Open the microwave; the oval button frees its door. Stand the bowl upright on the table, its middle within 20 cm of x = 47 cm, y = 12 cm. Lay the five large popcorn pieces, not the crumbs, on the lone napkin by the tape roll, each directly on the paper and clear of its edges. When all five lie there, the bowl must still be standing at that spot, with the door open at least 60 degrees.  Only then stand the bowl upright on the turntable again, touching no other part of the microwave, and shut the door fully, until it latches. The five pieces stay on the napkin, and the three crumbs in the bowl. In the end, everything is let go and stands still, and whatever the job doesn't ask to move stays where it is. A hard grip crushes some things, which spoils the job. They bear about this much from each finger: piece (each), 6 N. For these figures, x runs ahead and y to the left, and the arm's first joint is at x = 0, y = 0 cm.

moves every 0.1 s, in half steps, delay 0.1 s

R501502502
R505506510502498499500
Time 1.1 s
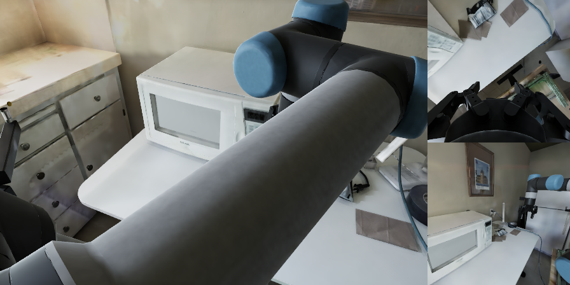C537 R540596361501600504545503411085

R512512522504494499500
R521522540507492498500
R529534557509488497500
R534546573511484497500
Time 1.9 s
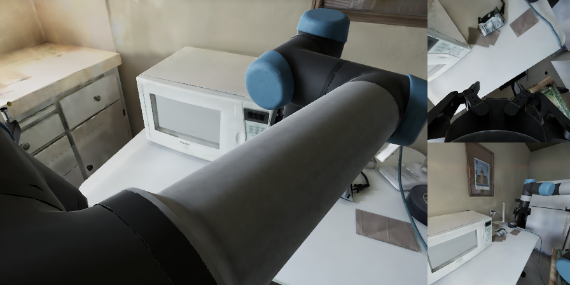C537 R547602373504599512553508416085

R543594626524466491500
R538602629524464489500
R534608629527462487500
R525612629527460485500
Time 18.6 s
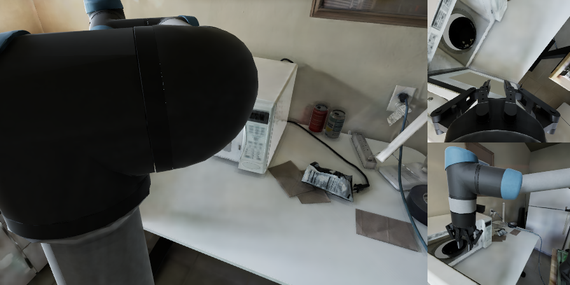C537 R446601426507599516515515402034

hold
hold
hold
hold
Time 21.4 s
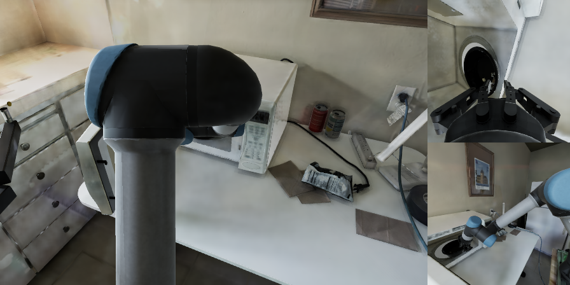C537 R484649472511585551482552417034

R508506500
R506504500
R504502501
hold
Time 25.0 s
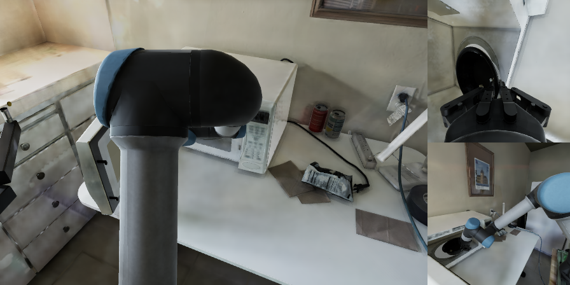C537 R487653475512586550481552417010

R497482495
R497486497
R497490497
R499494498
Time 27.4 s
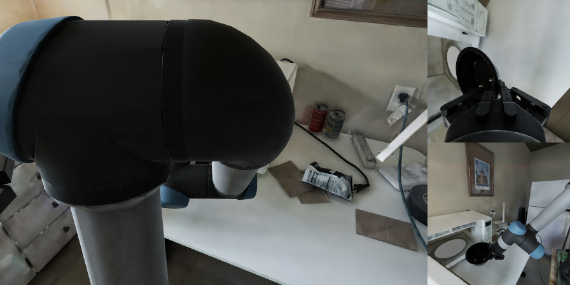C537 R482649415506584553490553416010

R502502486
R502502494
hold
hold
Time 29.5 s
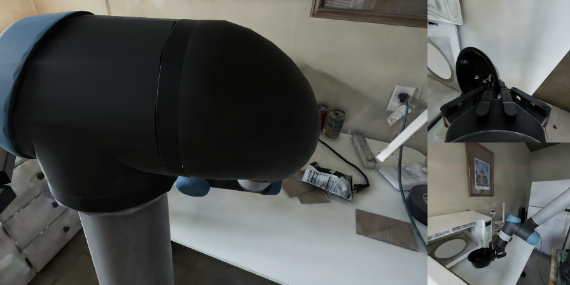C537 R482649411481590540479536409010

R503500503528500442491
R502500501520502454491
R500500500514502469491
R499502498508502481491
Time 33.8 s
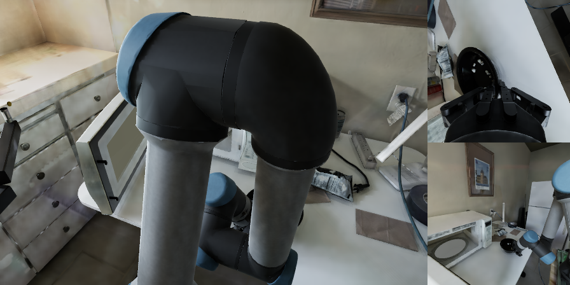C537 R533671379541585533434553447010

hold
hold
hold
R500500500500500500525
R500500500500500500525
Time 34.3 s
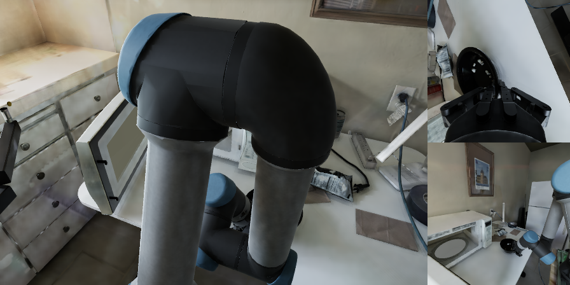C537 R533672379541585533434553447010

R500500500500500500525
R500500500500500500525
R500500500500500500519
hold
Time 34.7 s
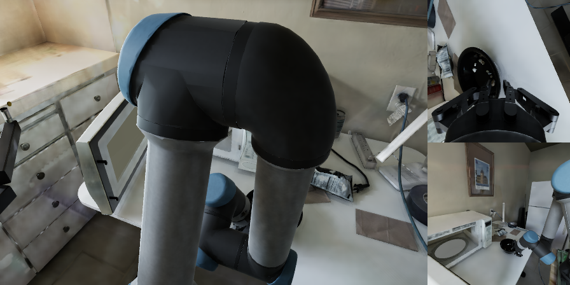C537 R533672379541585533434553447033

hold
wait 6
R487472488
R473442477
R466428489490500514500
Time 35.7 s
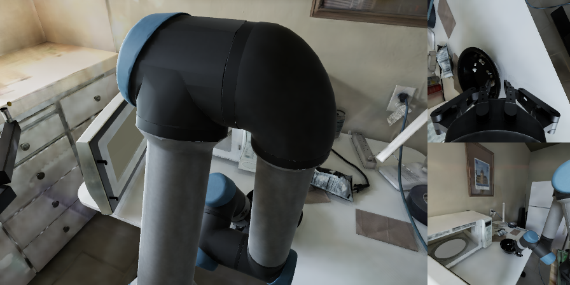C537 R533671379541585533434553446034

R462422507480500525500
R463422524470500537500
R464422537465500546500
R464422543462500549500
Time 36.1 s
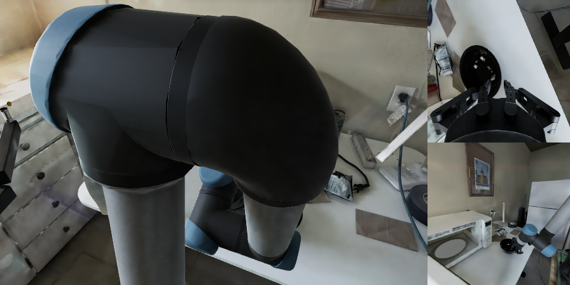C537 R529663380534590527430543443034

R465420546459500550500
R475438534469500539500
R483454522479500527500
R492470512489502515500
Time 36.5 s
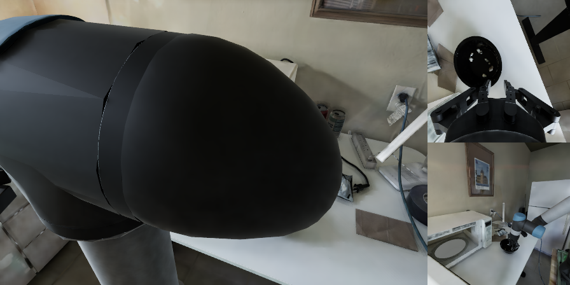C537 R525655385515598512424519438034

R496482505496502507500
R499490502
R501492502
R502496501
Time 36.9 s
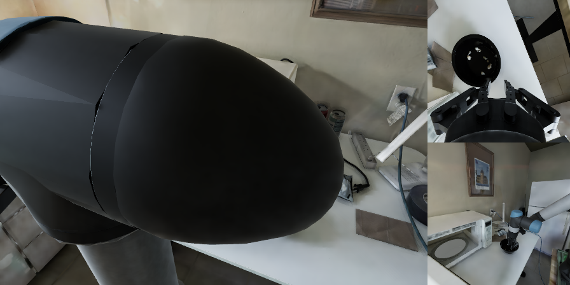C537 R524653386510599508423513437034

hold
hold
hold
hold
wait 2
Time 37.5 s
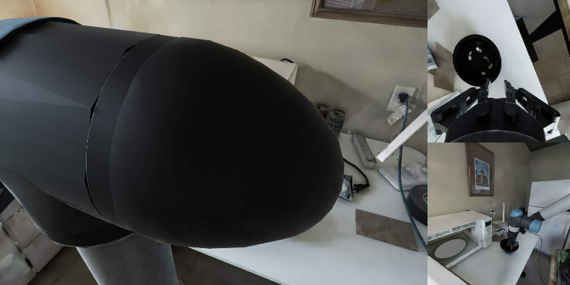C537 R524652386510599509423513438034

hold
R501502498498498501500
R504504499498492501500
R513508500496482501500
R522512503494472500500
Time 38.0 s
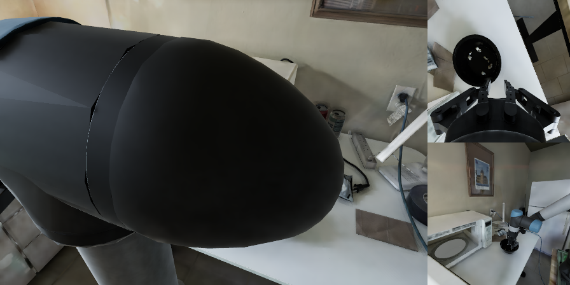C537 R524652386510599508423513437034

R530516503491462501500
R539520503491452501500
R547522504489444503500
R554526502489436503500
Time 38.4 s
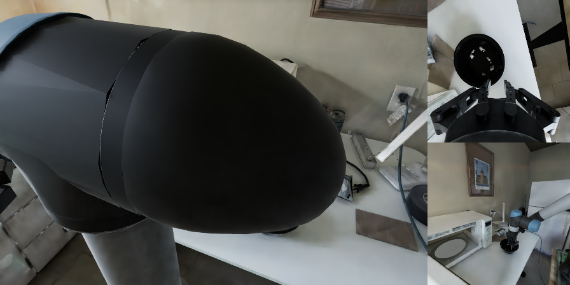C537 R527654386509599507433511426034

R558528501488432505500
R561530500488428505500
R561532500490426505500
R561532498490426505500
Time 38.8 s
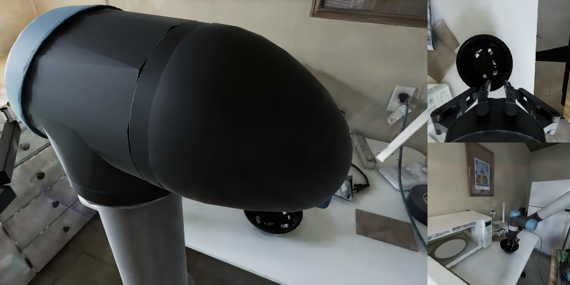C537 R534657386506600504456506410034

R559530497492430506500
R556528496494434506500
R551526497494440506500
R545524497496448507500
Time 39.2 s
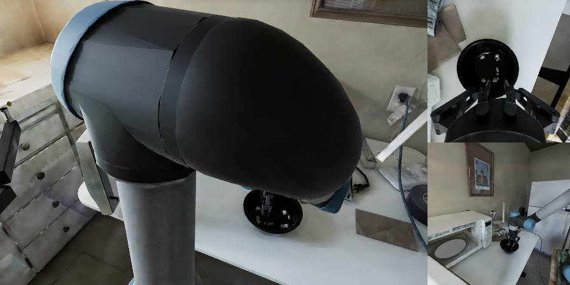C537 R540660385504600502481502402034

R536520498496456505500
R527514500496468505500
R516510501499478504500
R510506501499488502500
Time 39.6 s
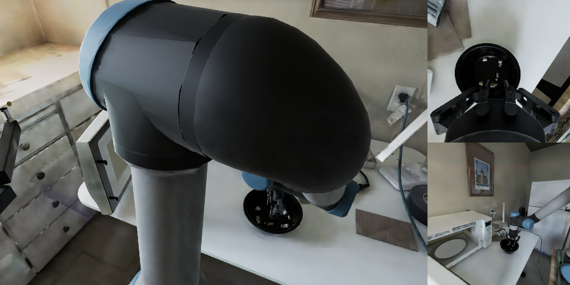C537 R545663384501600500503500400034

R506504502499494502500
R504502501
hold
hold
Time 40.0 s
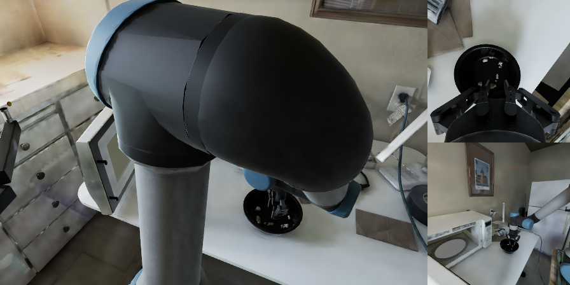C537 R546664384500600500507500400034

hold
hold
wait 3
R500500500500500500495
R500500500500500500495
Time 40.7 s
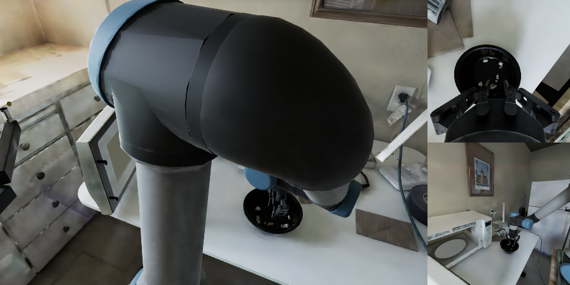C537 R547664385500600500507500400034

R500500500500500500495
hold
hold
hold
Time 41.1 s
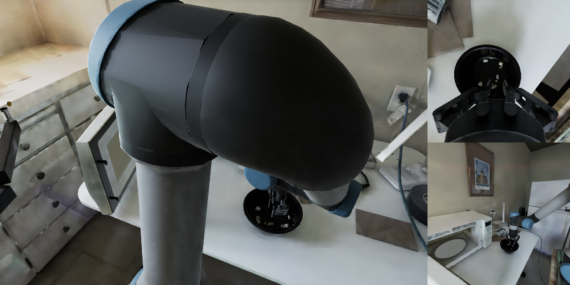C537 R547664385500600500507500400029

hold
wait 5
R500500500500500500487
R500500500500500500487
R500500500500500500487
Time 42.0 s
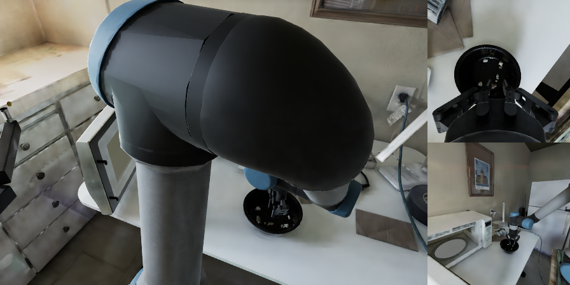C537 R547664385500600500507500400029

hold
hold
hold
hold
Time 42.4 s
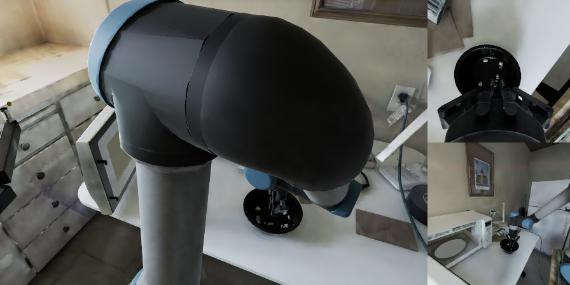C537 R547664385500600500507500400017

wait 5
R500510500
R500520500
R500530500500502500500
R500534500
R498536499
R499534498
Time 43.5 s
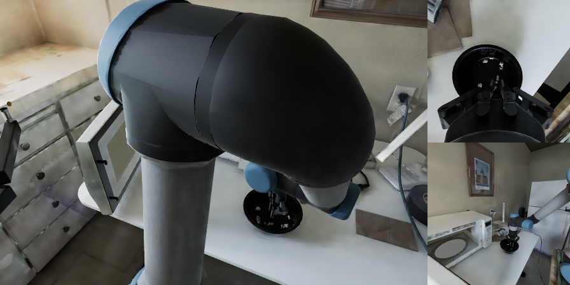C537 R547667385500600500507500400017

R499530498500502500500
R499528498
R499526498
R499524498
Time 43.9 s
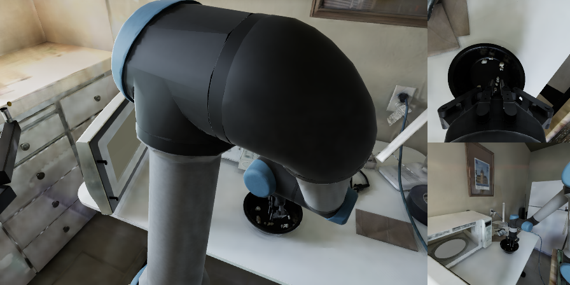C537 R547670385500600500506500400017

R499522498500502500500
R499520498
R499518498
R499518498
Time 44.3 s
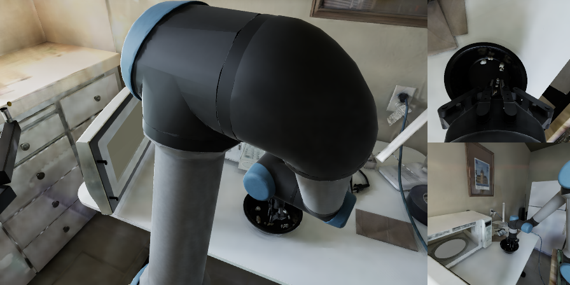C537 R547672385500600500505500400017

R499516498
R499516498
R499514498500502500500
R499512498
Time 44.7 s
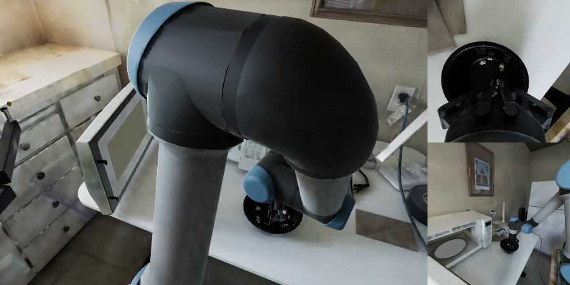C537 R547674385500600500505500400017

R499512498
R499510498
R499510498
R499510498
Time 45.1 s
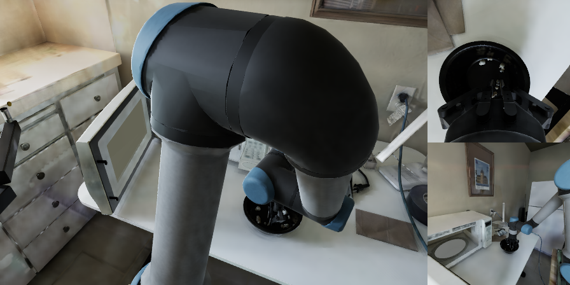C537 R547675385500600500505500400017

R499510498
R499512498
R499512496
R499512496
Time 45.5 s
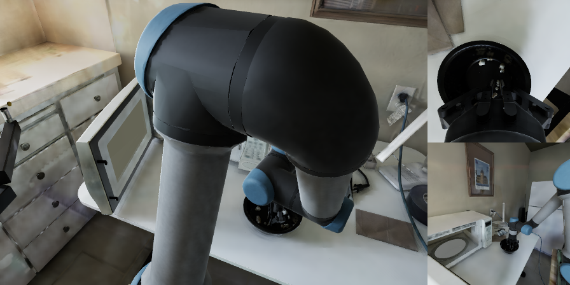C537 R547676385500600500504500400017

R499510496
R499508498
R499506498
R499504498
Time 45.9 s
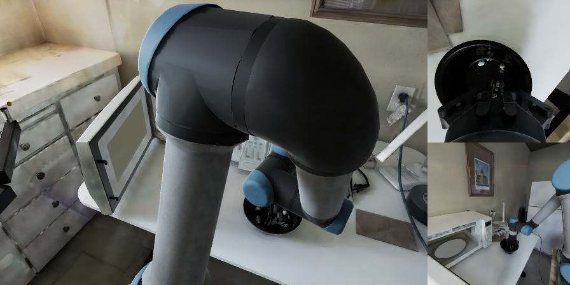C537 R547677385500600500504500400017

R499504498
R499502498
R499502498
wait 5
R500500500500502500494
R500500500500502500494
R500500500500502500494
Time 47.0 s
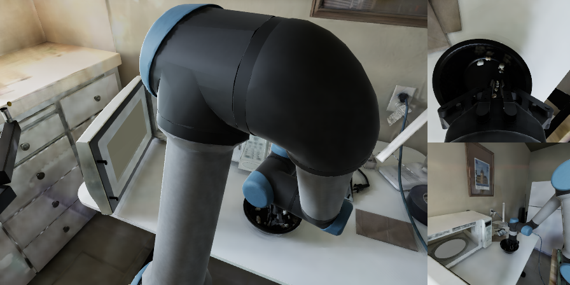C537 R547678385500600500504500400017

hold
hold
hold
hold
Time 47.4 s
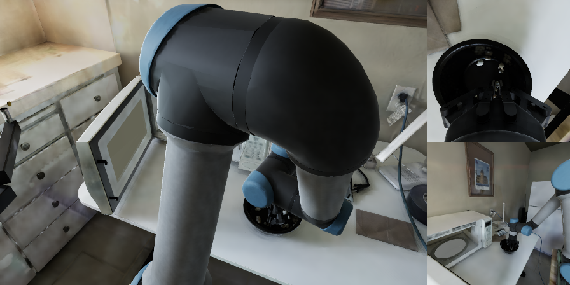C537 R547678385500600500503500400010

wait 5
R500476500
R500452500
R518432501
R537416503
R554410502
R566408503
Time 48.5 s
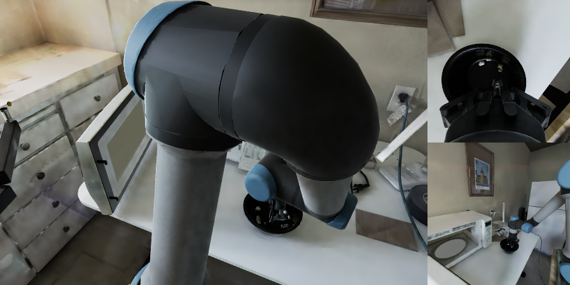C537 R548672384500600499503499400010

R554428502
R539448503
R524466503
R513480504
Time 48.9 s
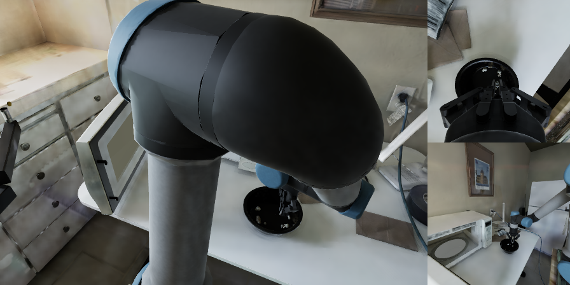C537 R554663384499600499503499400010

R508486502
R505490504
R503492503
R501494502
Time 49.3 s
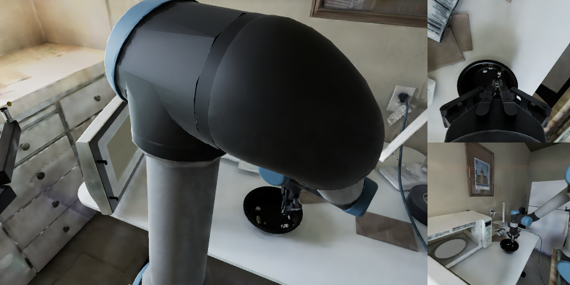C537 R555662384500600500503500400010

hold
hold
hold
hold
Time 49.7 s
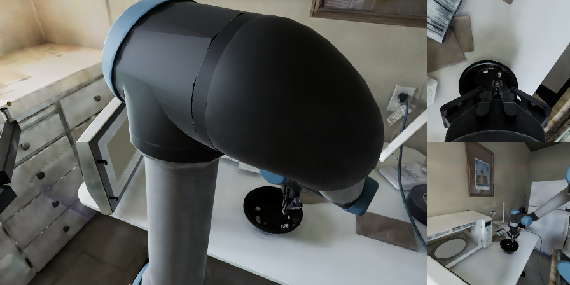C537 R556661385500600500503500400010

hold
R517504505500504500500
R567506520500516500500
R641512537500534500500
R728522549500554500500
R702522539499548502500
R758536531499560502500
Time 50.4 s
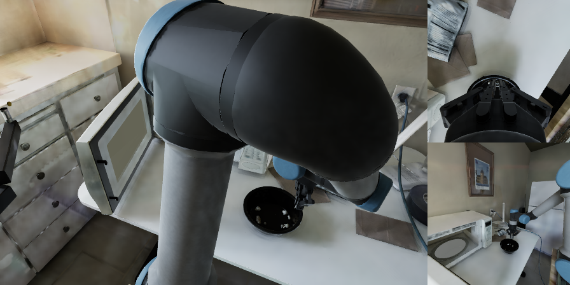C537 R566661388500600500495500400010

R698532517499546502500
R748546503499558502500
R786562481498566501500
R737556478498554501500
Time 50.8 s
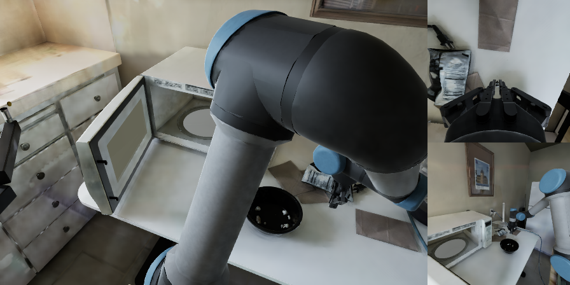C537 R598665392500600500470501405010

R753566460498558501500
R732570447499554502500
R694562446500546500500
R639550457500534500500
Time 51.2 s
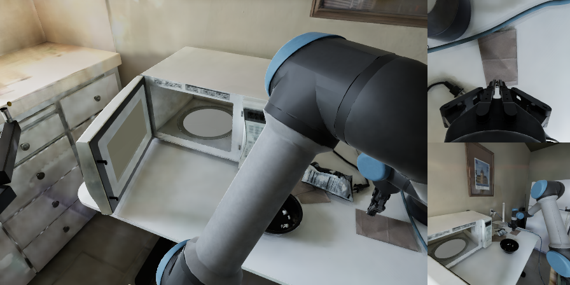C537 R628671389500600500448500414010

R585534469500520500500
R545522482499512502500
R522516490499506502500
R508512494
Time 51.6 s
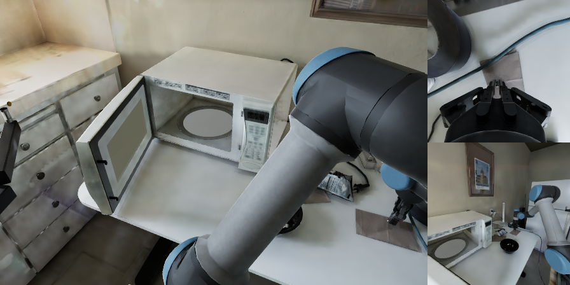C537 R641675385500600500439501420010

R503510497
R501508498
R498506499
hold
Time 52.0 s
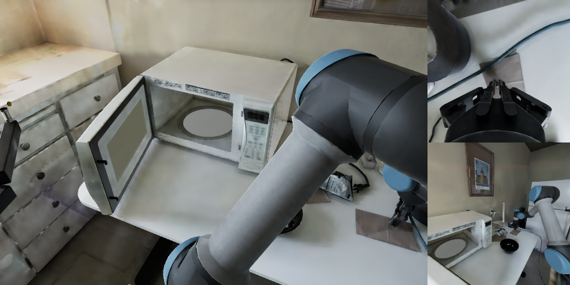C537 R642676384500600500438500421010

hold
hold
hold
hold
R500498500500500500530
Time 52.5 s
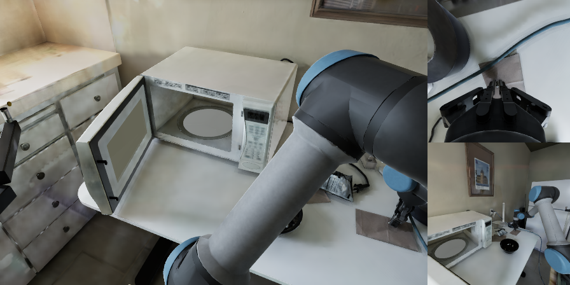C537 R642677384500600500438500421010

R500498500500500500530
R500498500500500500530
R500498500500500500530
R500498500500500500519
